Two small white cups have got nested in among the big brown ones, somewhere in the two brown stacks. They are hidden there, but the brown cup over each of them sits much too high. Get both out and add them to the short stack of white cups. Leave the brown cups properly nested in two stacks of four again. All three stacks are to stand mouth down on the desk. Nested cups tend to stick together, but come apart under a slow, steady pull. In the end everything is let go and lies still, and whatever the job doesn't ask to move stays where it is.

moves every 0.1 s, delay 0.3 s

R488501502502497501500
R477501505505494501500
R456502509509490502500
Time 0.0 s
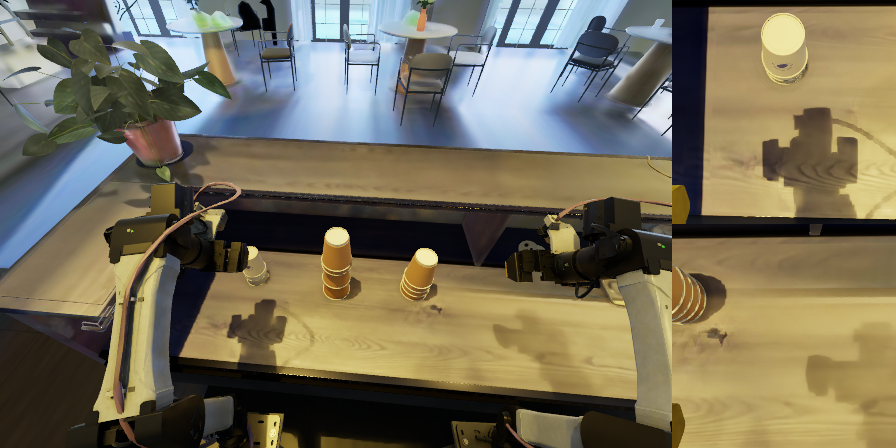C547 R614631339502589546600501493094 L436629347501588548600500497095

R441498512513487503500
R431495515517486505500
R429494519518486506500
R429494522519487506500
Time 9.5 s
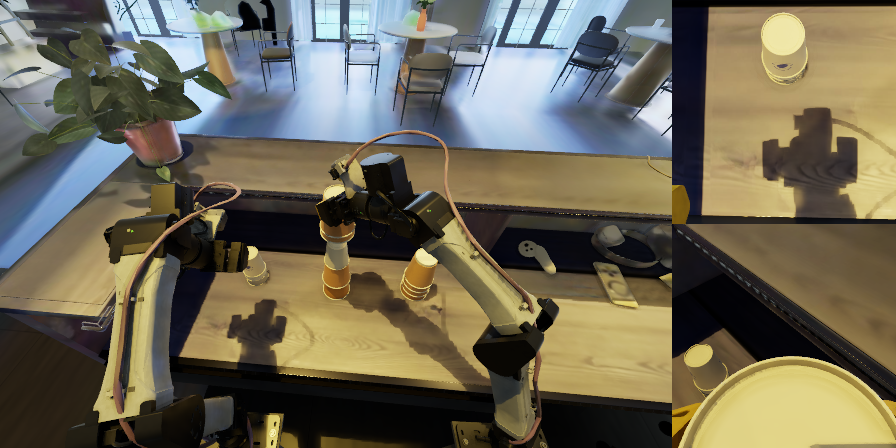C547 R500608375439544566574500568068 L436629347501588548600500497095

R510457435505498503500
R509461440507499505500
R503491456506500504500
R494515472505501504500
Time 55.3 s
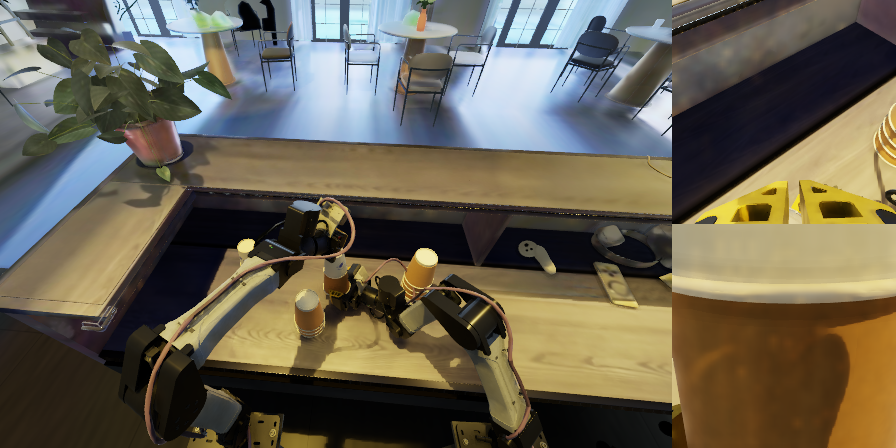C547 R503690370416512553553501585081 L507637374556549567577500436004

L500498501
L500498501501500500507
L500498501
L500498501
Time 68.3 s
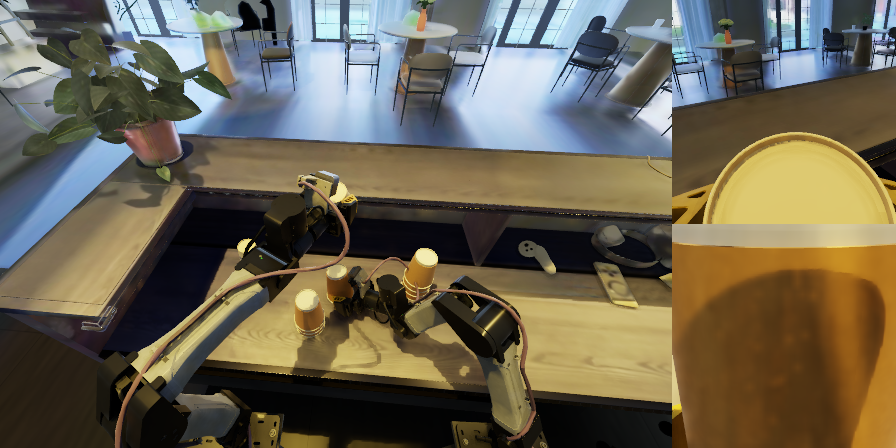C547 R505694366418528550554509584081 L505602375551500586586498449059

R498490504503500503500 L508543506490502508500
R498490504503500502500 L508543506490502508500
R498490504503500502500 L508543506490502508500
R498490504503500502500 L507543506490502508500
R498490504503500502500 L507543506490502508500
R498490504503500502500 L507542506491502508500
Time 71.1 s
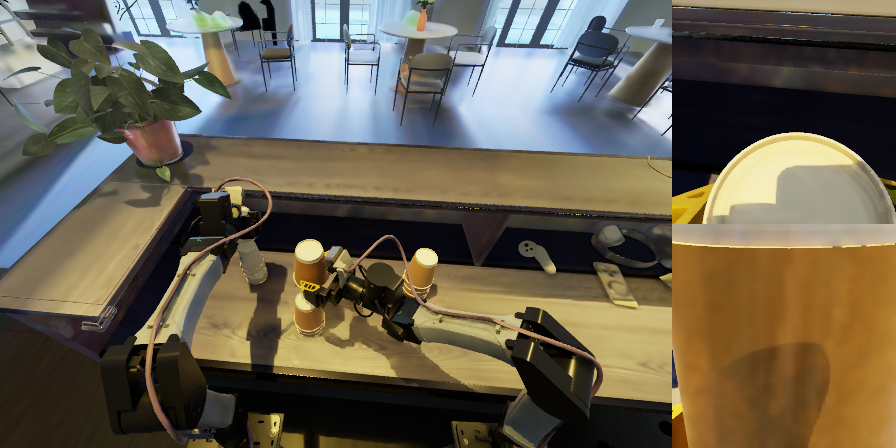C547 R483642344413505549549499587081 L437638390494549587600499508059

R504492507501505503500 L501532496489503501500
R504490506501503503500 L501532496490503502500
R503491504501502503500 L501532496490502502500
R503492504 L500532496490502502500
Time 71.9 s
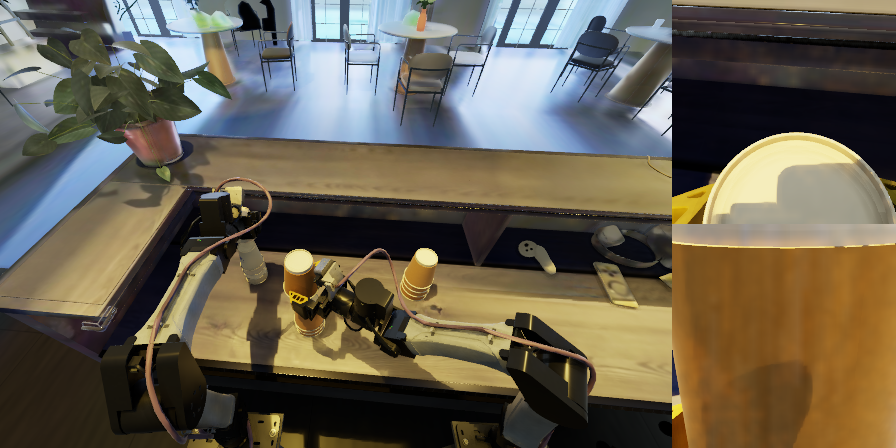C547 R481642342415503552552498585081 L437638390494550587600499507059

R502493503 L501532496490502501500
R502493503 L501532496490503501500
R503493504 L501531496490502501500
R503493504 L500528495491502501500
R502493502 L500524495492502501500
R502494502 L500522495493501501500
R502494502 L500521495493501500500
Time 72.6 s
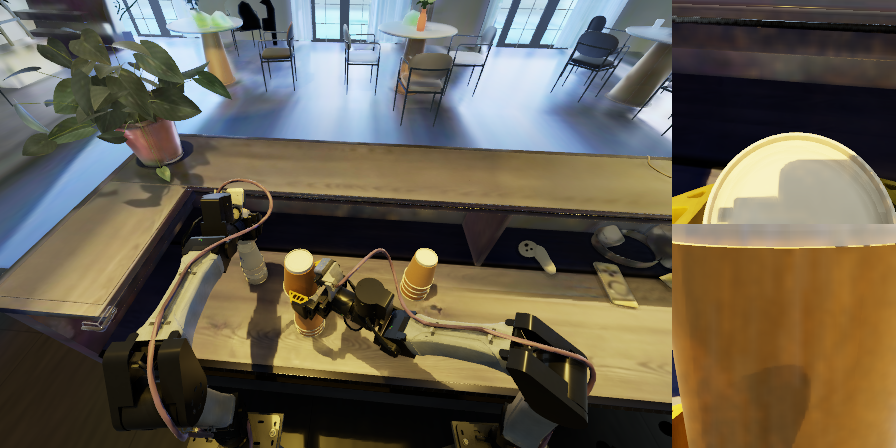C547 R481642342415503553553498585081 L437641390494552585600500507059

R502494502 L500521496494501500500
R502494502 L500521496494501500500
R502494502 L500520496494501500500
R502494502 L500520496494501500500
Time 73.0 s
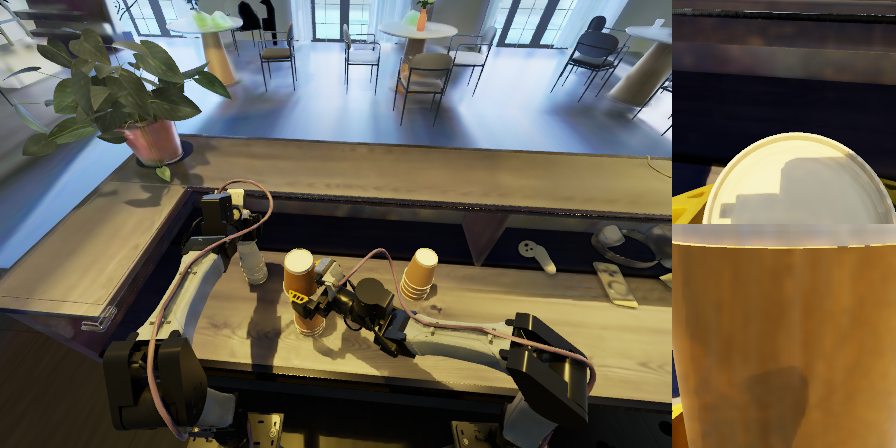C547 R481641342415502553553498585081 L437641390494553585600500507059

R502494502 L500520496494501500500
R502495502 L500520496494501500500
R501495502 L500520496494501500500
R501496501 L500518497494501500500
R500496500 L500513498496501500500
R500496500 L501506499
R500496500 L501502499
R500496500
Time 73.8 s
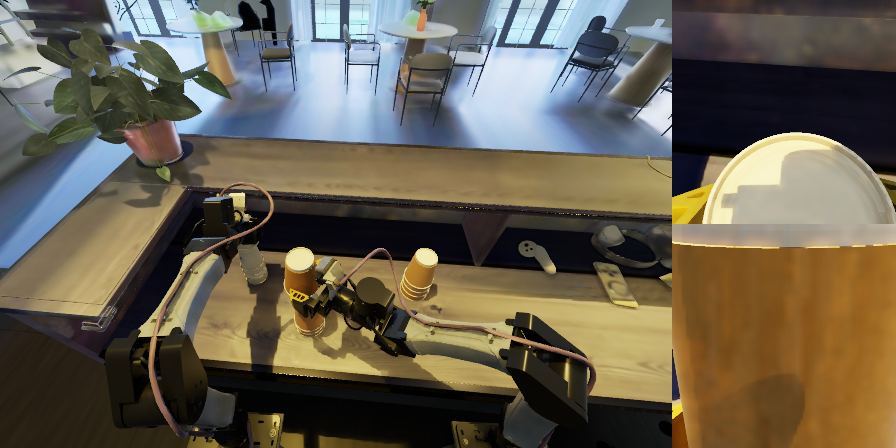C547 R482641343415502553553499585081 L437646390494557582600501506059

R500496500
R500496500
R500496500
R500497500
R500497500
R500497500
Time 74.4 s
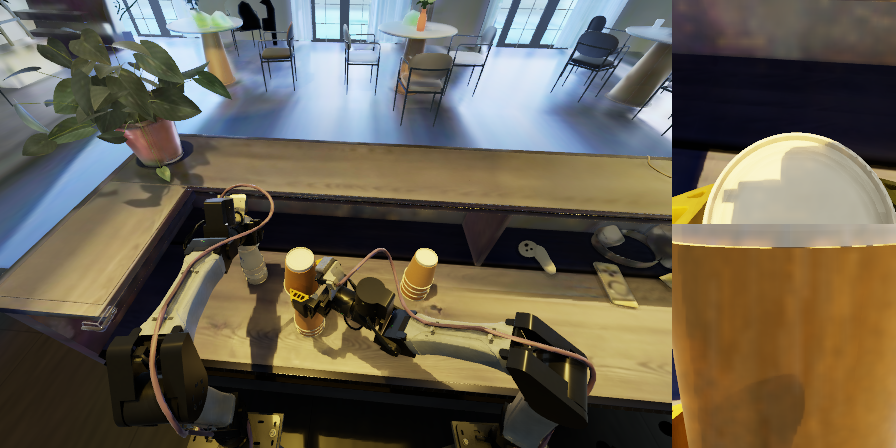C547 R482641343415502553553499585081 L437646389495557582600501506059

R501506498500500500500 L499497498502500500500
R502515497499500499500 L497494496505500500500
R503524496 L496491496507500499500
R504534494497500497500 L496482496510500499500
R503538494497500496500 L496480497511500500500
R503537495497500496500 L497479498511500500500
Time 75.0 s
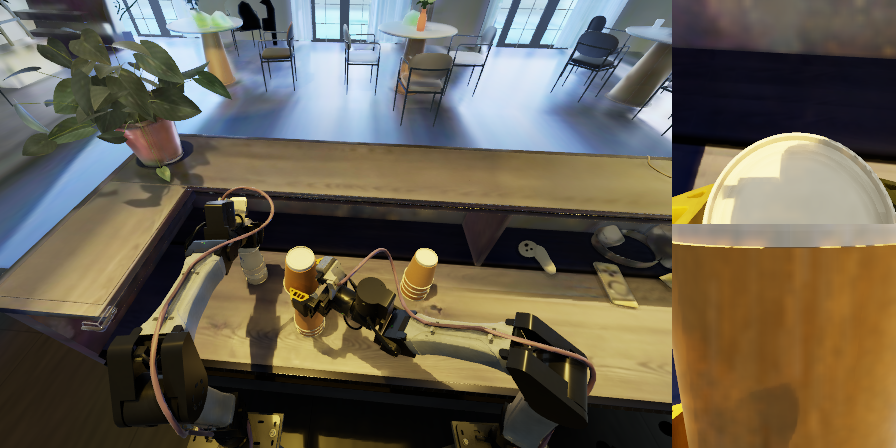C547 R482640343415500553553499585081 L437648388495558582600500505059

R501526497498500497500 L499480501510500500500
R500516498 L500481503508500500500
R500511498 L500484503506500500500
R500511498 L500486502505500500500
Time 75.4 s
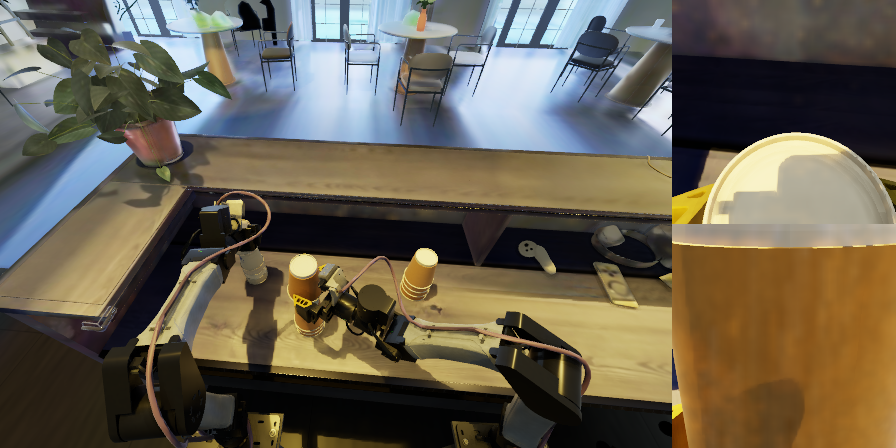C547 R483647342416502554554499584081 L436647387495553584600500506059

R500511498 L501487502504500500500
R500511498 L500487502504500500500
R500511498 L500486502504500500500
R500511498 L500486502504500500500
R500511498 L500487502504500500500
R500511498 L500486502504500500500
R500511498 L500486502504500500500
R500509498 L500486502504500500500
R499506498 L500486502504500500500
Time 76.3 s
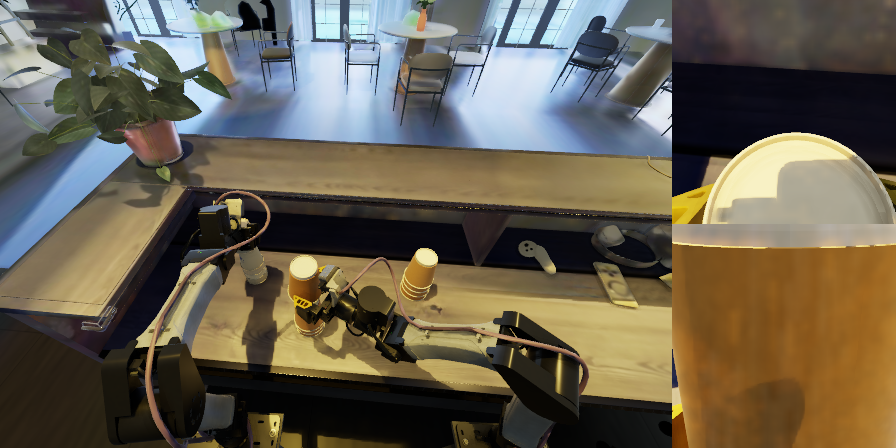C547 R483648342416502554554499584081 L436646387495552586600500506059

R499503498 L500487502504500500500
R499502498 L500487502504500500500
R499502498 L500487502504500500500
R499502498 L500487502504499500500
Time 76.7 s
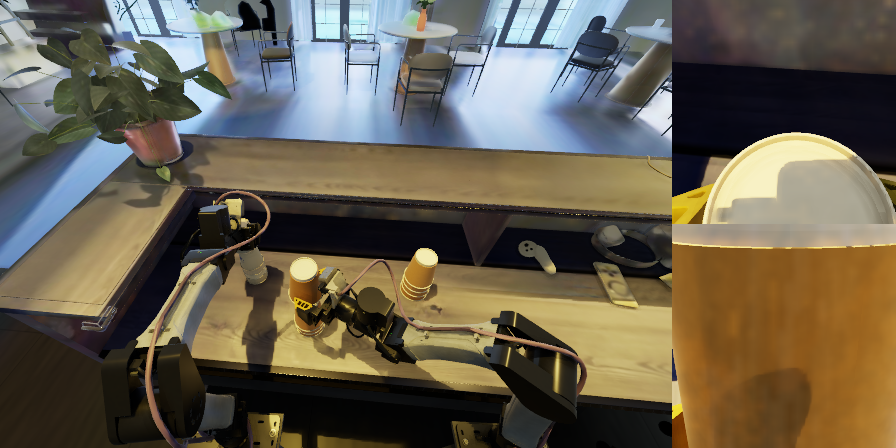C547 R483650342416504554554499584081 L436646387496551586600499506059

R499502498 L500487502504499500500
R499502498 L500487501504499500500
R500502499 L500488501504499500500
R500502499 L500488501504499500500
L500490502503499500500
L500491502
L500492501
L500492501
L500492501
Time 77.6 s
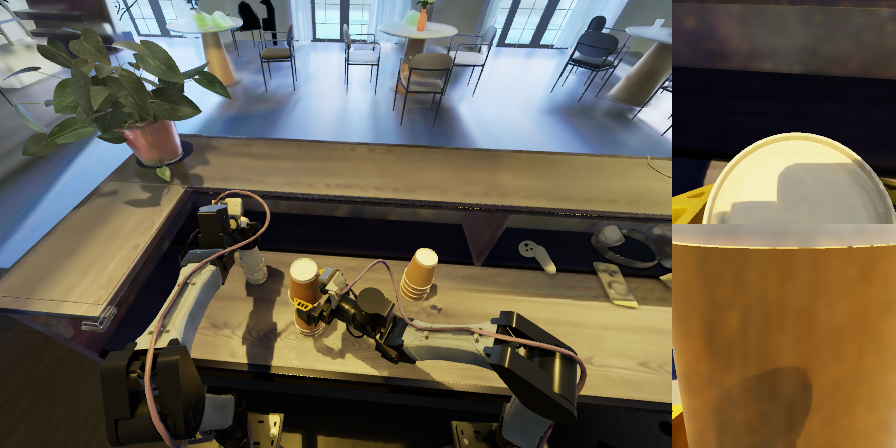C547 R483651342416505554554499584081 L436645387496550586600499505059

L500492501
L500492501
L500492501
L500493501
L499496501
L499498501
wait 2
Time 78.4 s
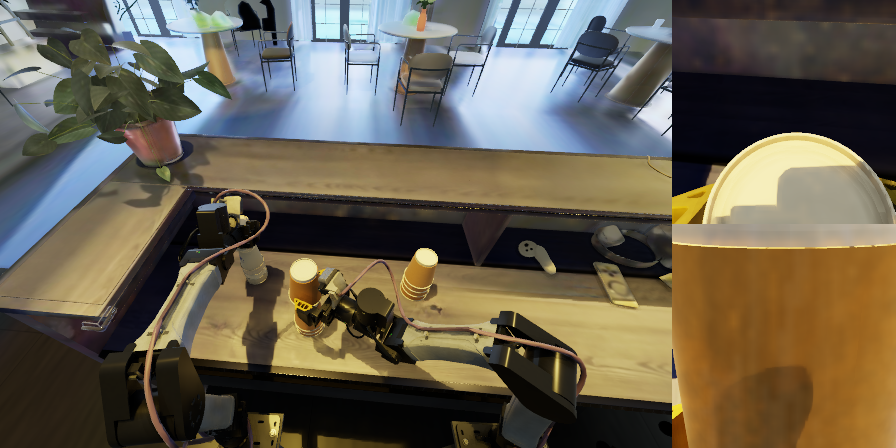C547 R483651342416505554554499584081 L436643387495549587600500505059

R499510498 L500510501
R499520497 L500521501
R499529498 L500533501
R500531500 L500545499
R501530501 L500550499
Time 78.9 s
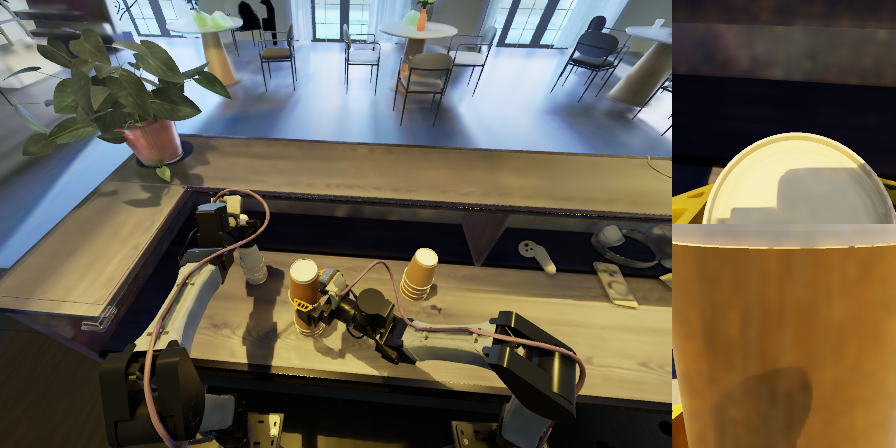C547 R483652342416504554554499584081 L436643388495548588600500505059

R501530501502501503500 L500552501
R501532501502501504500 L500556499495500500500
R501533502502501504500 L500562496491500500500
R500523501502501504500 L500558493487500500500
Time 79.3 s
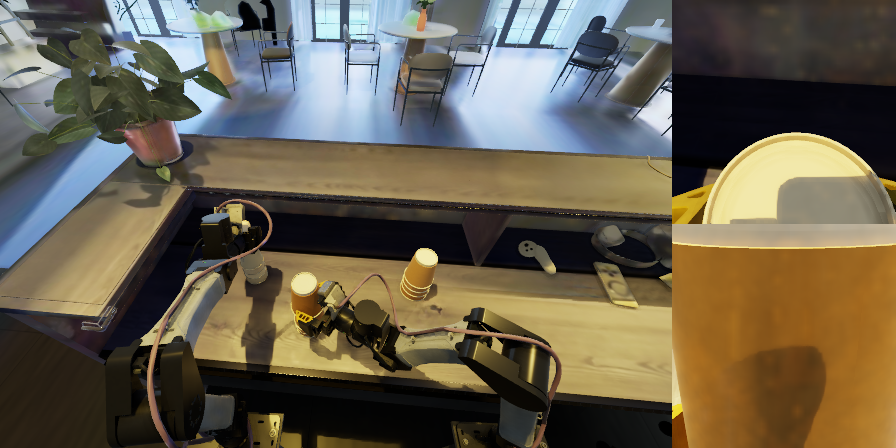C547 R483668341416508553553499585081 L436649389495541591600500506059

R500513501502500504500 L500534495492500500500
R499499503503500505500 L500514498497500500500
R499494504502500504500 L500514497496500500500
R499493503501500503500 L500514497496500500500
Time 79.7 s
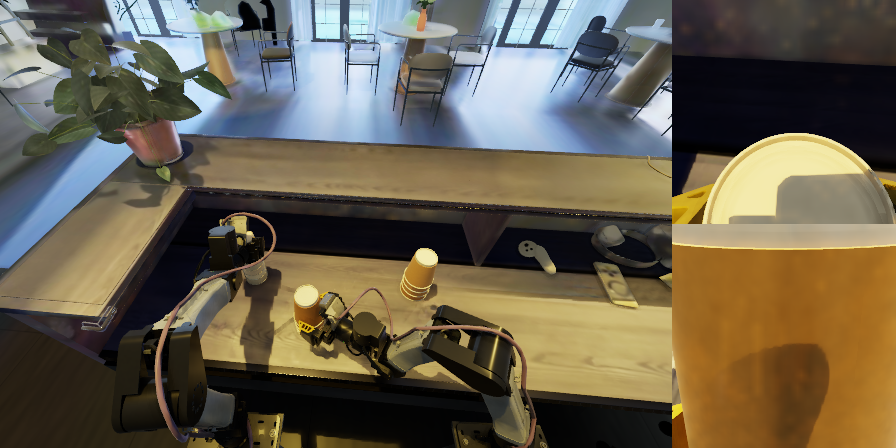C547 R483680341416508553553499584080 L436660388495546589600499506059

R499493503 L500514497496500500500
R499494504 L500514497496500500500
R499494504 L500514497497500500500
R499494504 L501514497497500500500
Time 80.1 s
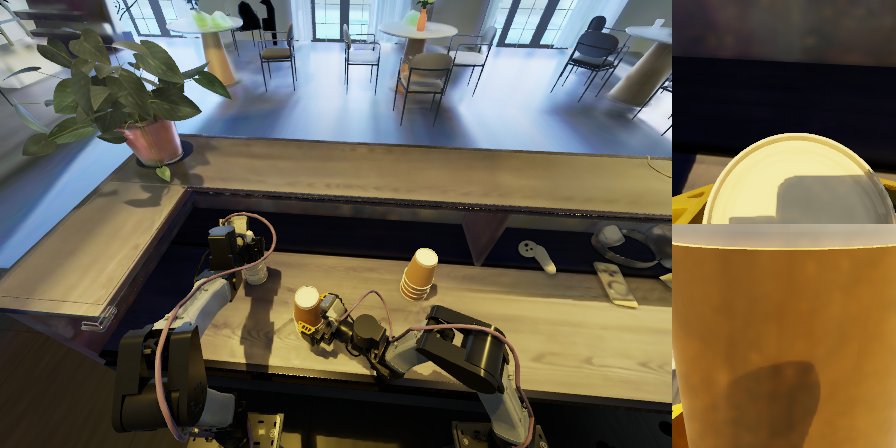C547 R483680341416506553553500584080 L436660388495546589600499506059

R499494504 L501514497497500500500
R499494504 L500514497496500500500
R499494503 L500513497496500500500
R498494503 L500513497496500500500
R498495502 L500513497496500500500
R499496501 L500513497496500500500
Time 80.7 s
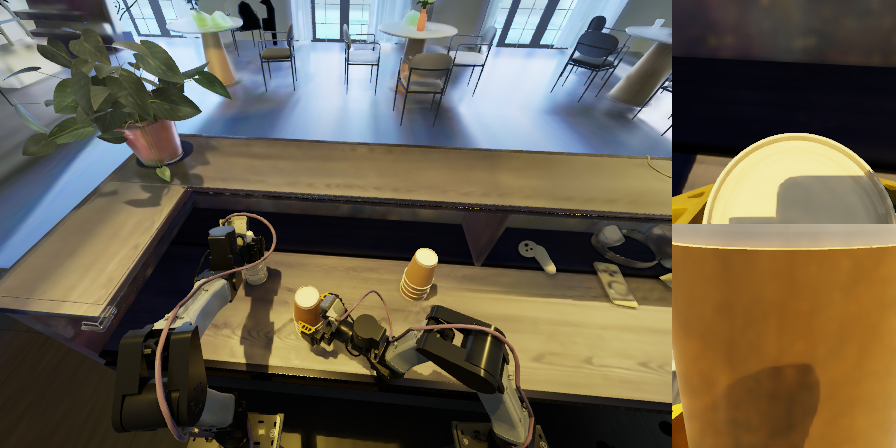C547 R483680341416506553554500584080 L436660388495545589600499506059

R499497501 L500514497496500500500
R499497501 L500513497497500500500
R499497501 L500513497497500500500
R500497502 L500513497496500500500
R500497502 L500512497496500500500
R499497501 L500513497496500500500
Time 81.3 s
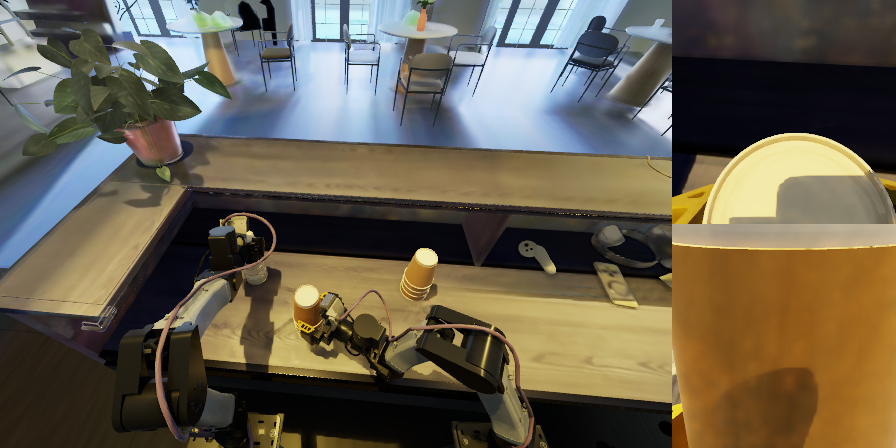C547 R483679341416505553554500584080 L436660388495545589600499506059

R499497501 L500513497496500500500
R499497501 L500513497496500500500
R499497501 L501513497496500500500
R499498501 L501513497496500500500
R500498501 L500512497496500500500
L500512497496500500500
L500512497496500500500
L500512497496500500500
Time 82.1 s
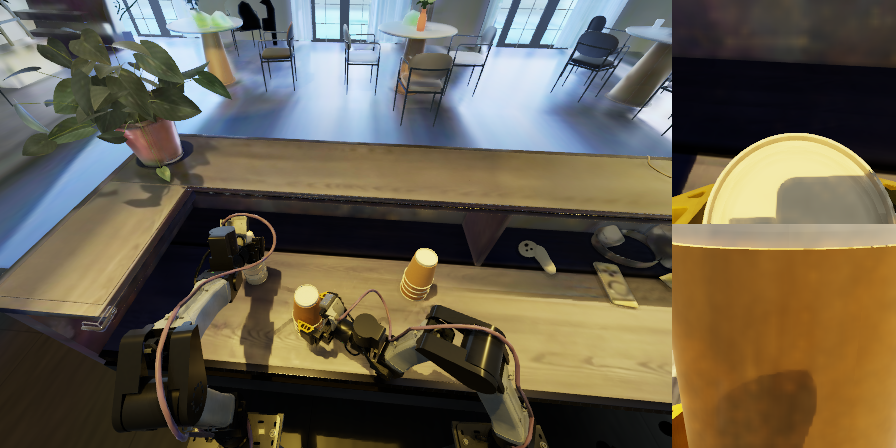C547 R483679341416504553554500584080 L436660388495545589600499506059

R500499501500500500514 L500512497496500500524
R500499500500500500514 L500512497496500500524
R500500501500500500509 L500507498498500500514
L500496500
L500489502504500500500
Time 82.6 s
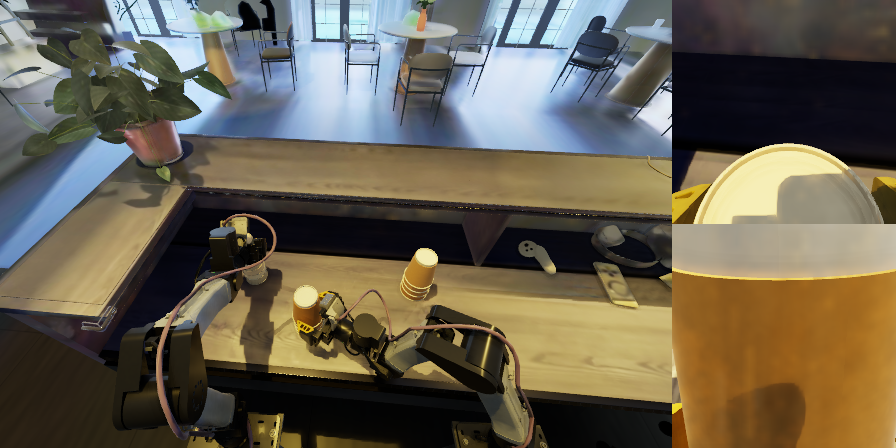C547 R483678341416504553554500584093 L436665387495549587600499506082

L500488503504500500500
R511498493 L500483491504500500500
R522495486 L500478479503500500500
R536487476 L501464462503500500500
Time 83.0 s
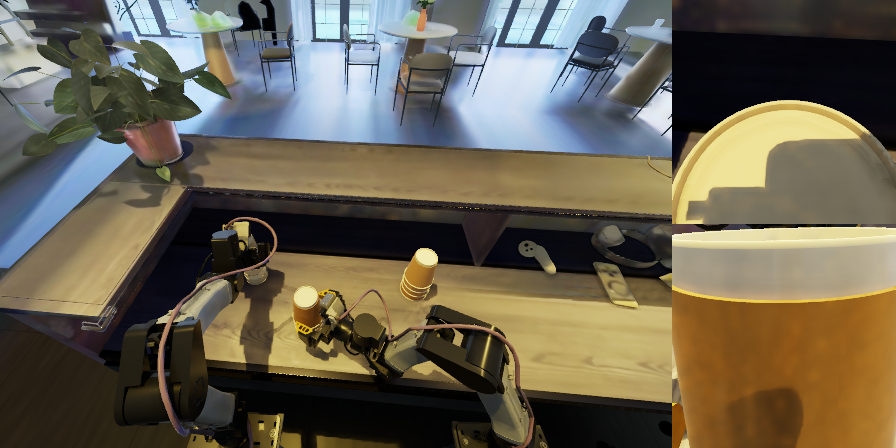C547 R483678341416504553554500584094 L436667387495551586600499506082

R544471471 L501447452505500500500
R540452473502500503500 L501431454507500500513
R535445477502500502500 L500428458505500500513
R525454483 L500441469502500500507
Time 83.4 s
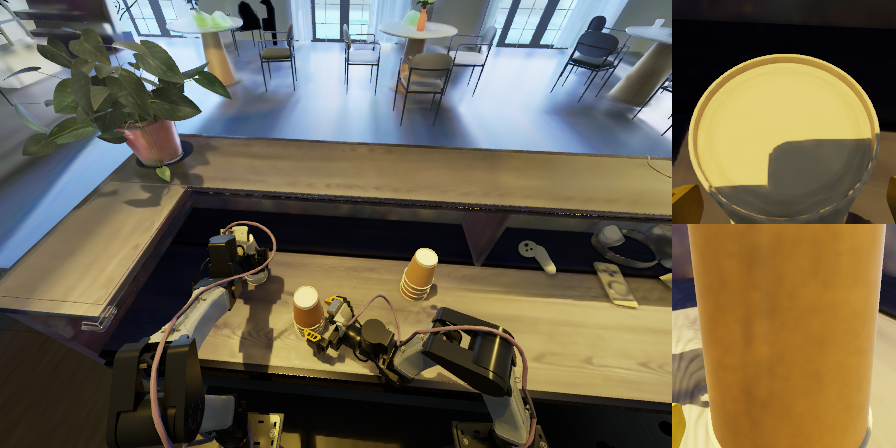C547 R492680335416509553554500584094 L436661377495552585600499506082

R519472487499500497500 L499450478
R510496493497500494500 L500472486
R505510496496500493500 L500487492
R503515498496500494500 L500490496
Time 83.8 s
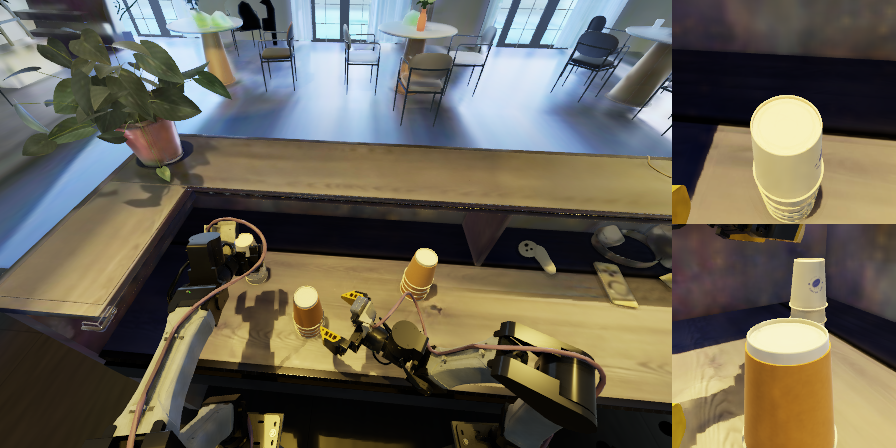C547 R501657330416497553554500584094 L437642367495548588600499506094

R503510498498500495500 L500486498503500500500
R503507498498500497500 L500484499504500501500
R503506498499500497500 L499483500505500501500
R503506498499500497500 L500481501506500500500
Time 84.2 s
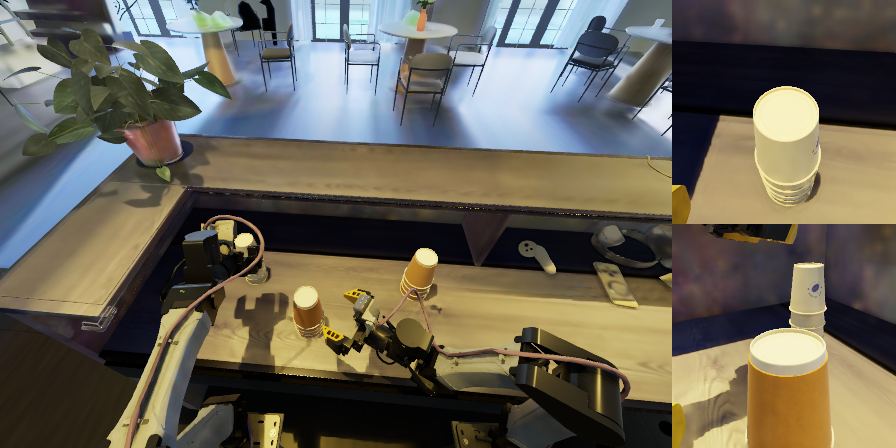C547 R501658330416501554554500584094 L437643365495552585600499506094

R503506498499500497500 L500480502506501500500
R503506498499500497500 L500480502506501500500
R503505498499500497500 L500480502507500501500
R503506498499500497500 L499480502507500501500
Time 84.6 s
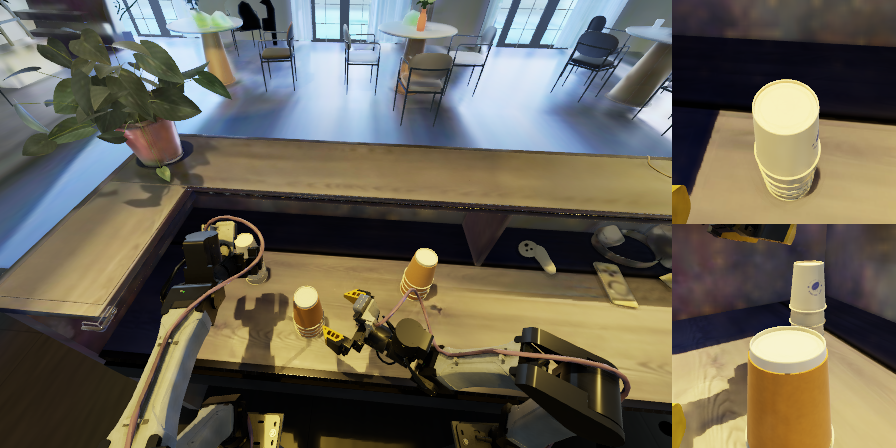C547 R501658330416501554554500584094 L437644365495553585600499506094

R503505498 L499479502507500501500
R503503498 L500479502507501500500
R503503498 L500479502507501500500
R503503498 L500479502507500501500
R503503498 L499479502507500501500
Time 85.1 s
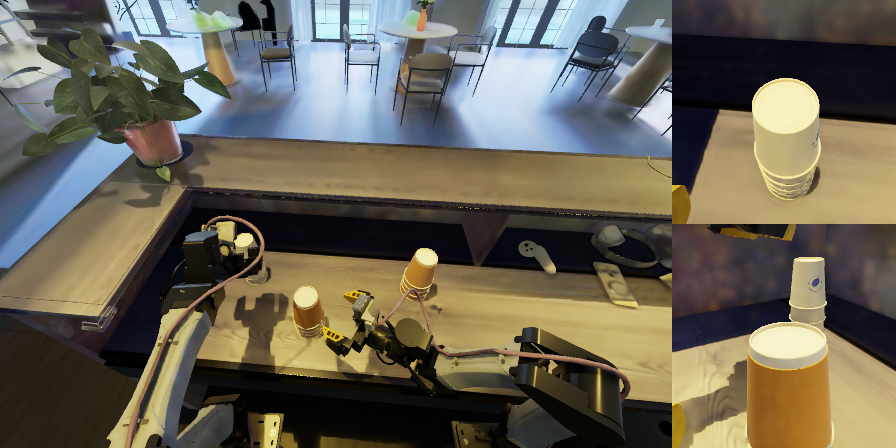C547 R501659330416503554554500584094 L437644365495553585600499506094

R503503498 L499479502507500501500
R503502498 L500479502507501500500
R503501498 L500479502507501500500
R503501498 L500479502507500501500
R503500498 L500479502507500501500
R503500498 L499479502507500501500
R502500498 L499479502507501500500
R502501499 L500479502507501500500
R501501499 L500479502507500501500
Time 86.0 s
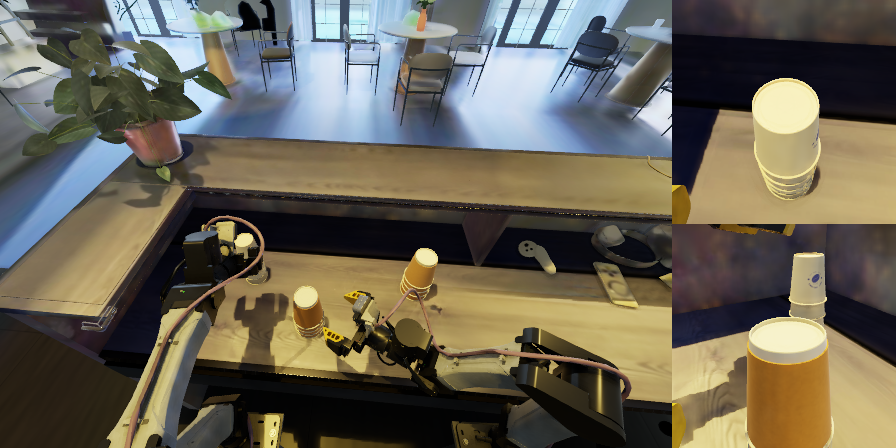C547 R501659330416504553554500584094 L437644365495553585600499506094

R501501499 L500479502507500501500
L500479502507501501500
L500479502507501500500
L500479502507501500500
L500479502507500501500
L500479502507500501500
L500479502507500501500
L500479502507501500500
R500500500 L500500500500500500500
hold
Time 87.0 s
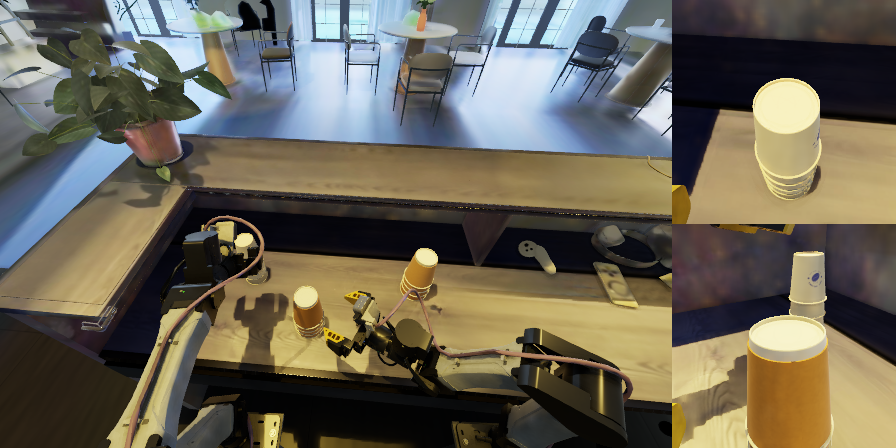C547 R502660329416504553554500584094 L437644365495553585600499506094

hold
L500498500
L500496500
L500496500
L500496500
